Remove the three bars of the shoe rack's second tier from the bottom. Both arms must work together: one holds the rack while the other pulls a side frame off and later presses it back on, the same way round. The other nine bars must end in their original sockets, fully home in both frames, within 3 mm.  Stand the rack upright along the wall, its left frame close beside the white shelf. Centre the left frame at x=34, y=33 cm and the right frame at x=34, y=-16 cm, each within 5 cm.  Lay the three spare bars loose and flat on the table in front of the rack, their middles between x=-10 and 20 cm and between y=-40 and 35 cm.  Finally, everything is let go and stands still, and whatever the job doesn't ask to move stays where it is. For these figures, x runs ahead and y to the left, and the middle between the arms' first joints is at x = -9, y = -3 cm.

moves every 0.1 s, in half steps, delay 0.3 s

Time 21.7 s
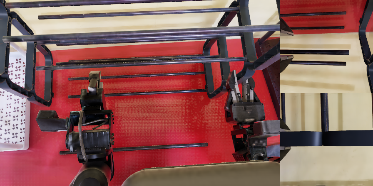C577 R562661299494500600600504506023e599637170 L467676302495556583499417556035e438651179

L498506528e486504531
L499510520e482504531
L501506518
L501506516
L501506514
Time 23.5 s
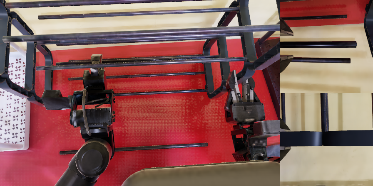C577 R562661299494500600600504506023e599637170 L466681314495554584499416554035e436654192

L500500500500500500489
L500500500500500500489
L500500500500500500489
L490500499
L480498499
L458498498
L442498497
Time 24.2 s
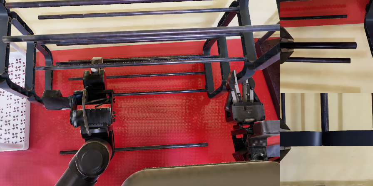C577 R562661299494500600600504506023e599637170 L466681314495554584499416554011e434653192

L458506470496498500490
L481512441494498500490
L498520426492500500490
L500524424486500499490
L504526424478500499490
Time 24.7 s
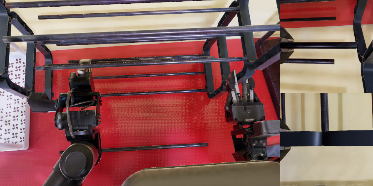C577 R562661299494500600600504506023e599637170 L458682309495556583498417556012e429650187

L506524426476500499490
L506530430478500497490e504484458
L506540432476500497490e508486460
L504544434476500499490
L503542442478500499490
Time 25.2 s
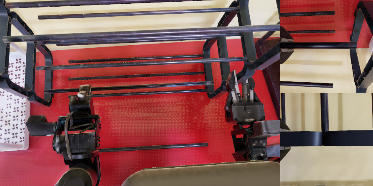C577 R562661299494500600600504506023e599637170 L458687293495567574498426567012e427646178

L503548442478500499490
L503552442476500497490
L503554440474500497490
L501552444476500499490
L501552444478500499490e513496483
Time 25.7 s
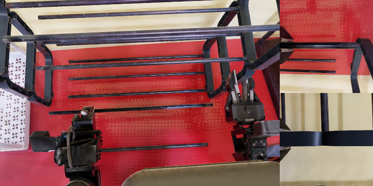C577 R562661299494500600600504506023e599637170 L459700276497582557496443582012e427643171

L503554448478500499490e515498485
L500550456478498499490
L500542466482498499490
L501532476488500499490
L503524482490500499490
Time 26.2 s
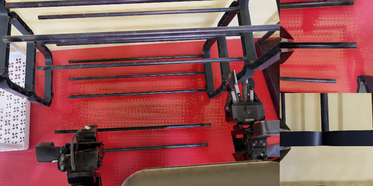C577 R562661299494500600600504506023e599637170 L460713263498592539496461592012e429642168

L503522488490500499490
L502520494488500499490
L502516496490500499490
L502512500492500498490
L502514496490500497490
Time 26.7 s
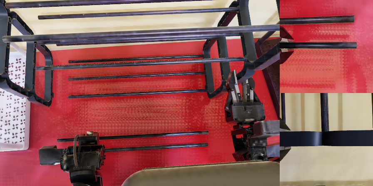C577 R562661299494500600600504506023e599637170 L460719259498595530495470595012e430643169

L500512498492500500490
L500512500492500500490
L502508500
L502502502500500500519
L502500500500500500519
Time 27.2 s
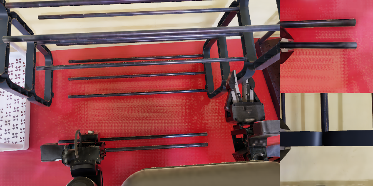C577 R562661299494500600600504506023e599637170 L460723257498598521495479598012e430645172

L502500498500500500516
L502500498500500500505
hold
hold
hold
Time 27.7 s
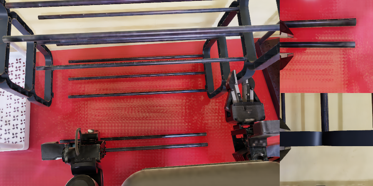C577 R562661299494500600600504506023e599637170 L460724258498598521495479598029e430645172

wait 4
L500482498500500500507
L500462496500500500507
L501438514514500499505
L504424528528500502500
L505426548534500502500
L513436561536500502500
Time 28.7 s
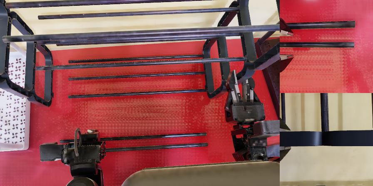C577 R562661299494500600600504506023e599637170 L460719258498597523495477597035e430645171

L510440573538500502500e518506499
L514440573536502500500
L510440575536500502500
L510438577538500502500
L514440575538500502500
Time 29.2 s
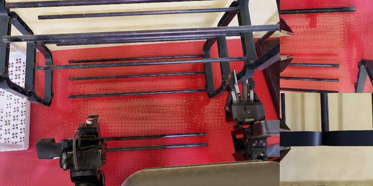C577 R562661299494500600600504506023e599637170 L463700274497584554496446584035e432644169

L512440575538500502500
L512442575536502502500
L510444577536502502500
L508456577534500502500
L506468572528500502500
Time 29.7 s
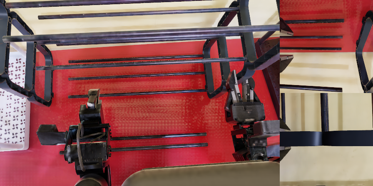C577 R562661299494500600600504506023e599637170 L465685293495561579498421561035e435647173

L505480558520500501500
L501488562510500501500
L498498570
L496494566
L495500558e493510558
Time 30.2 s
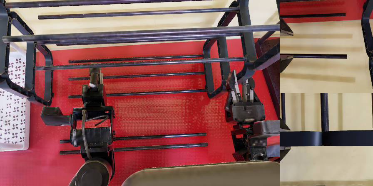C577 R562661299494500600600504506023e599637170 L467677308495543590499410543035e438651181

L495506552e489508553
L495506548
L498504538
L498504530
L497502524
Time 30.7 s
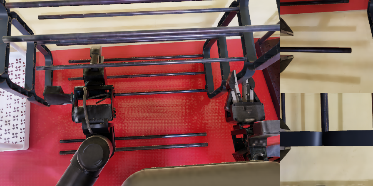C577 R562661299494500600600504506023e599637170 L466679321494543590499410543035e438655194

L495502522e484498527
L497502518e482498527
L499500518
L499502516
L497502516
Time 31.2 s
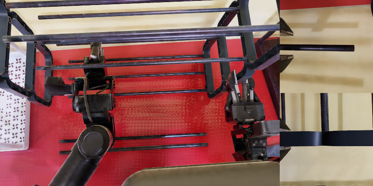C577 R562661299494500600600504506023e599637170 L466680327494543590498410543035e438655200

L499500512
L500498508
L500498504e489498509
Le490498507
hold
